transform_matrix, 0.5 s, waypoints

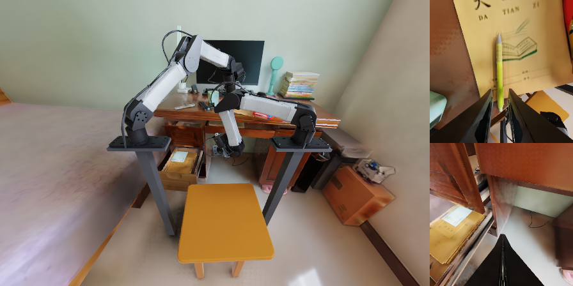R 290 4 -212, 85 28 -44, 32 -95 1, 0. L 401 -97 39, 23 -24 -94, -73 -69 0, 27. Camera -428 34 307, 83 -2 -56, -1 -100 2
right matrix: 0.412 0.319 0.853 0.290 0.147 -0.948 0.284 0.004 0.899 0.008 -0.438 -0.212; gripper: 0.000
left matrix: 0.647 -0.728 0.225 0.401 -0.686 -0.685 -0.245 -0.097 0.333 0.004 -0.943 0.039; gripper: 0.027

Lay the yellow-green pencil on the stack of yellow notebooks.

right matrix: 0.407 0.322 0.855 0.290 0.156 -0.947 0.282 0.003 0.900 0.018 -0.435 -0.212
left matrix: 0.646 -0.730 0.223 0.401 -0.688 -0.683 -0.244 -0.095 0.330 0.004 -0.944 0.015; gripper: 0.026
